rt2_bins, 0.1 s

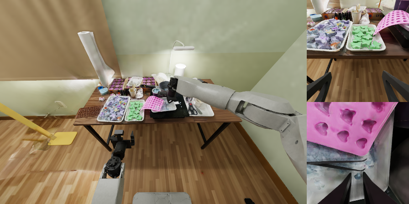R 732 -66 82, 13 8 -99, 99 1 13, 20. L 455 248 74, 95 2 -32, 1 -100 0, 89. Camera 158 62 670, 69 0 -72, 0 -100 -1

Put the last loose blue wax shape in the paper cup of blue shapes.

0 128 128 128 128 128 128 201 128 128 128 128 128 128 3
